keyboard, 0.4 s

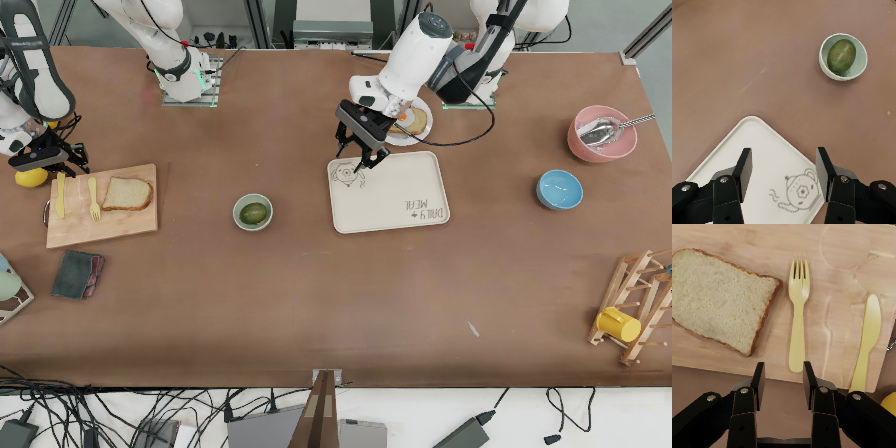R -766 922 483, 4 99 -15, -94 -1 -34, 38. L 41 748 424, -40 87 -28, -72 -11 69, 56. Camera 1035, 1 95 33, 100 -1 0

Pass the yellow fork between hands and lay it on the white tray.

R> a6 f17 w1 x1 L> a1 s1 x1
